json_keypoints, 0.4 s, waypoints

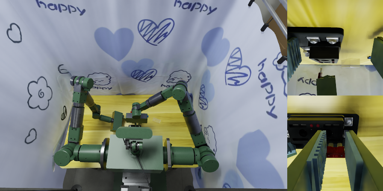R 269 21 55, -11 1 -99, -1 -100 -1, 18. L 280 87 21, 0 -80 -60, 100 0 -1, 66. Camera -158 -47 1252, 50 2 -86, 3 -100 -1
{"right": {"points": [282.5, 19.8, 174.4, 269.3, 39.7, 55.3, 268.9, 2.0, 55.0]}, "left": {"points": [280.2, 183.1, 93.1, 322.9, 87.0, 21.0, 236.7, 86.8, 21.7]}}

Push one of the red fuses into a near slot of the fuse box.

{"right": {"points": [283.2, 23.3, 170.9, 269.8, 35.7, 51.7, 269.6, 12.0, 51.6]}, "left": {"points": [280.1, 183.0, 93.1, 322.8, 87.8, 19.7, 236.4, 88.6, 19.4]}}
